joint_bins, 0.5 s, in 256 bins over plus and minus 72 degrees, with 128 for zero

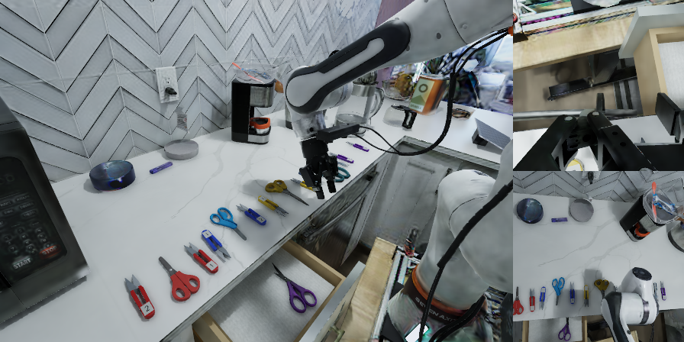R joints 18 -12 -32 -138 -3 97 1, 304 -75 59, -52 16 -84, 24 97 4, 53. Camera 152 512 478, 48 -70 -53, -81 -59 5

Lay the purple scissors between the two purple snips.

135 124 138 121 135 132 145 153
